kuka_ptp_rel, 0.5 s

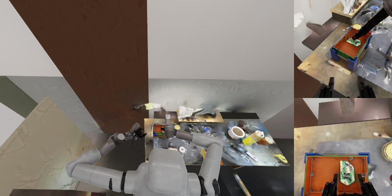R joints 75 35 -94 -105 131 9 -73, 472 -78 107, 51 4 -86, -5 -100 -8, 41. L joints -53 78 80 -120 -62 11 -12, 410 126 159, 48 -73 -50, -84 -55 0, 50. Camera -63 66 1197, 65 3 -76, 4 -100 -1

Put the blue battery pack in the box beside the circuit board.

R: PTP_REL {A1 0.44, A2 16.27, A3 1.50, A4 -3.70, A5 1.31, A6 1.33, A7 6.18}
R: GRIP(40.4)
L: GRIP(49.7)
